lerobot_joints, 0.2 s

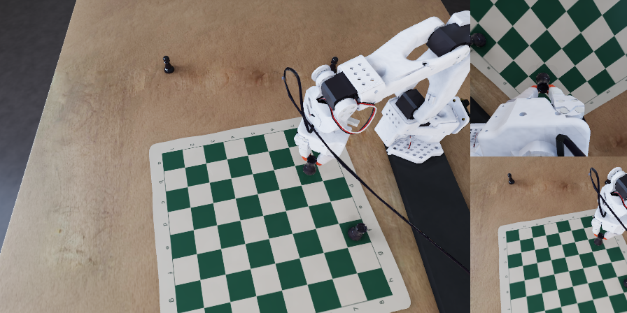R joints -18 -4 18 77 -47, 177 53 60, -2 -1 -100, 85 -52 -1, 11. Camera 293 285 493, 0 -48 -88, -100 5 -3
{"j1.pos": -17.9, "j2.pos": -4.4, "j3.pos": 17.8, "j4.pos": 77.2, "j5.pos": -46.5, "grip.pos": 10}

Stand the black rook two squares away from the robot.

{"j1.pos": -17.1, "j2.pos": -0.9, "j3.pos": 15.4, "j4.pos": 73.6, "j5.pos": -45.8, "grip.pos": 6}
